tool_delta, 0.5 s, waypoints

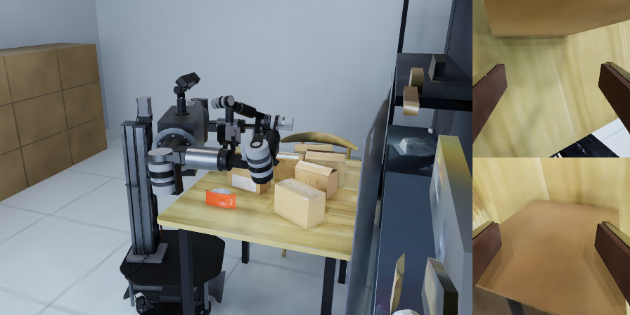R 145 725 1784, 6 93 37, -53 34 -78, 56. L -35 718 1940, -1 91 -42, -56 -35 -75, 56. Base. Head -19 45. Camera 828, 0 34 94, 100 0 0

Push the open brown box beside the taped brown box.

R500500500500500500499 L500507504498500498499 B500500500 E501499
